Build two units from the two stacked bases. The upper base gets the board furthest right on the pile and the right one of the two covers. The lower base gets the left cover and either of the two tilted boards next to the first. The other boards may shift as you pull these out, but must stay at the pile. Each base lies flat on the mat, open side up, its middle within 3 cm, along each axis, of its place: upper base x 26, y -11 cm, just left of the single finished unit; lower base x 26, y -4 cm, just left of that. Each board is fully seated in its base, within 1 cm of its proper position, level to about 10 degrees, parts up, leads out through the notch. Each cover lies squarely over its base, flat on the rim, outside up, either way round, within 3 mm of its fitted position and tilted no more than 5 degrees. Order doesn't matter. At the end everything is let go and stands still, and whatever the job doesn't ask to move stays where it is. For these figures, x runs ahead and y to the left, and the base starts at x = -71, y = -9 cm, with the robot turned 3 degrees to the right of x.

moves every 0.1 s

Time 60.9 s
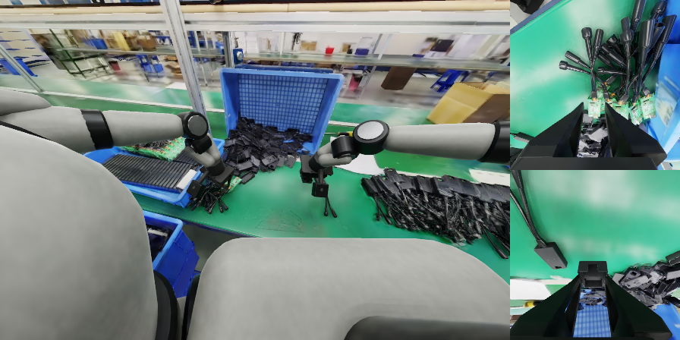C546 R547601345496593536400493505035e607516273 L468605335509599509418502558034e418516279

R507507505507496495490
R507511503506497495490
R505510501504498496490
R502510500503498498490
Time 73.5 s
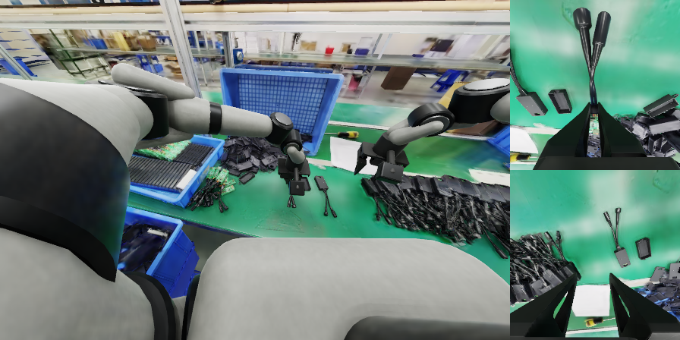C546 R585583327500600500410500544051e609503252 L530604338500600509400500508011e451520305

L511498502501498500490
L510498501500498500490
L510499501500498500490
L509498502500498500490
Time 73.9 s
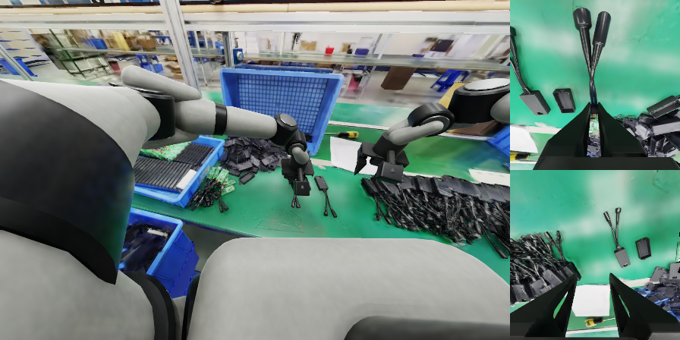C546 R585583327500600500410500544051e609503252 L532604338500600509400499505011e453521306

L508498501
L507498502500498500490
L507498502
L508498502
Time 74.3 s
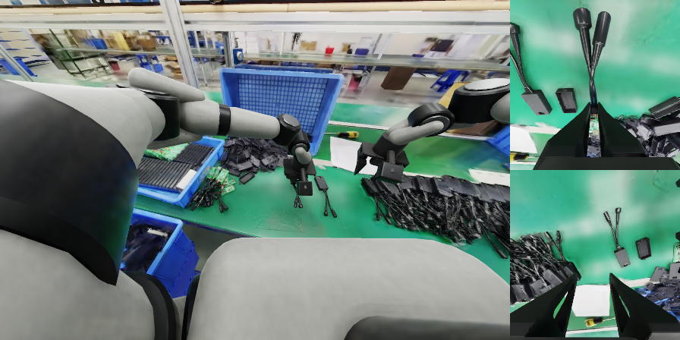C546 R585583327500600500410500544051e609503252 L534605338500600509400499504011e455521307

L508497501500498500490
L508497501
L508498502
L508498502500498500490
